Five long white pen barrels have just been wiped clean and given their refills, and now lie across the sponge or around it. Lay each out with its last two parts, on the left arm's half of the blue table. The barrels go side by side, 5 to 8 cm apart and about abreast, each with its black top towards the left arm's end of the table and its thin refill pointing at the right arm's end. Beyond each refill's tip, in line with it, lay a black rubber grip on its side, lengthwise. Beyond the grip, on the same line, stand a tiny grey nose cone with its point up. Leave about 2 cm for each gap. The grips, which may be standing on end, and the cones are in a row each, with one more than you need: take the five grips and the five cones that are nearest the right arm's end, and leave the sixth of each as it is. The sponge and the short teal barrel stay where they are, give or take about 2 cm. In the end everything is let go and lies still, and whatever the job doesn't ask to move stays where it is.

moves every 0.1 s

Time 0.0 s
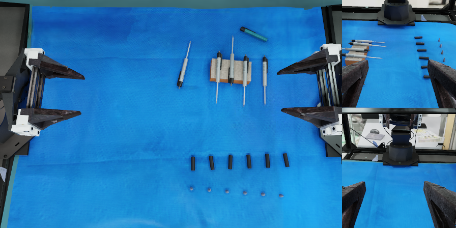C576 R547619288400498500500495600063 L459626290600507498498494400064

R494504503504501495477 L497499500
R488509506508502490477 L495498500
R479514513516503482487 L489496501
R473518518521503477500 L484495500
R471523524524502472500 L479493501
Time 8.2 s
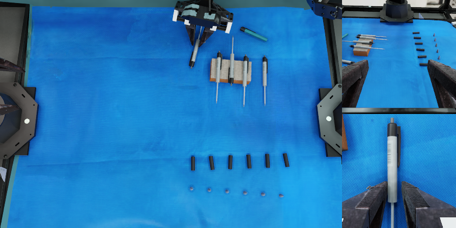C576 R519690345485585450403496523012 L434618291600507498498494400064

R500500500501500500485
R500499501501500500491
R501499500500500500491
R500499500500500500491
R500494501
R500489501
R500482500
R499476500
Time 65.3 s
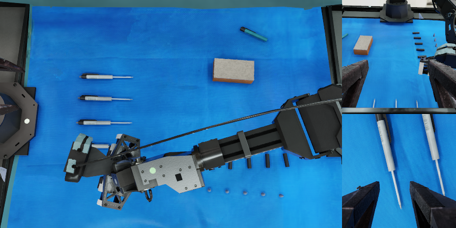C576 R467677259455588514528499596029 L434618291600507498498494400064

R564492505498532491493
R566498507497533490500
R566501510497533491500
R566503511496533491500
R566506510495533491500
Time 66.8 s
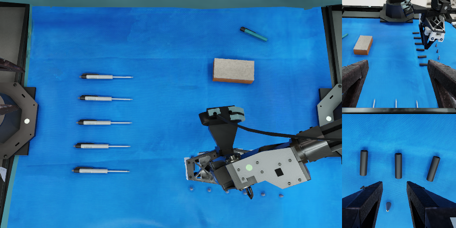C576 R527678262497598518599501513026 L434618291600507498498494400064

R505511503501500496500
R504511503502500497500
R504511503502500497500
R504510503502500497500
R503509503501500497500
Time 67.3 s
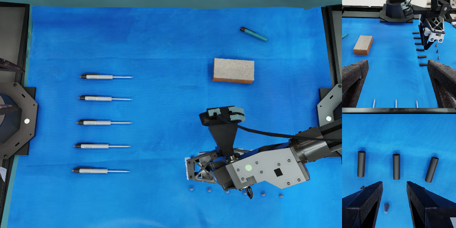C576 R527679262498598518599500513026 L434618291600507498498494400064

R502507502
R501504502
R501502501
hold
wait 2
R501508501
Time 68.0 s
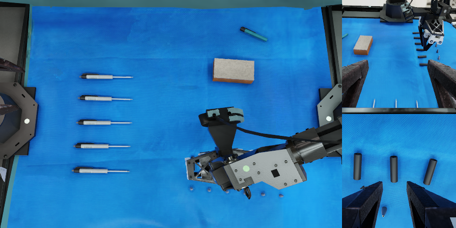C576 R528681262499598519599498513026 L434618291600507498498494400064

R500516501
R499521501
R500523500
R499518501
R499513501
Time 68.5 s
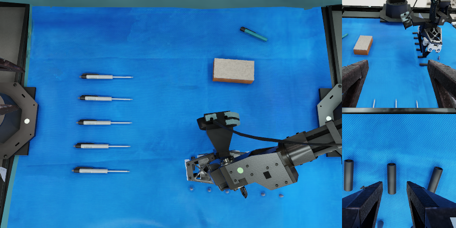C576 R528689262500598519599498514026 L434618291600507498498494400064

R499509501
R499506501
R499503501
hold
hold
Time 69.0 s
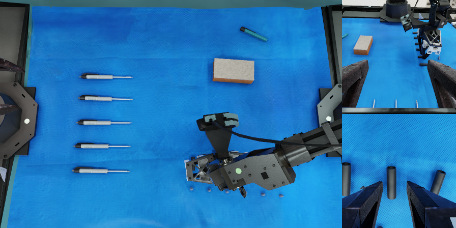C576 R528691262500598519599498514026 L434618291600507498498494400064

hold
R499500501500500501474
R499500501500500500474
R499499500500500500487
R500499501500500500492
